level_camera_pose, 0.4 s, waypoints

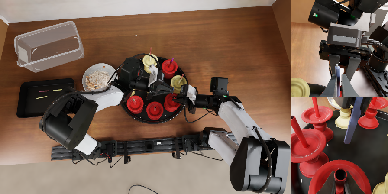R 124 705 207, -88 43 22, 25 2 97, 10. L 93 632 226, 98 12 -18, -16 -17 -97, 3. Camera 812, -1 96 29, 100 1 0
R531676302412543522525502597010 L523658307598512482484483403003

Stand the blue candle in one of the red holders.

R531676302412543522525502597005 L527659305598511482484482403000
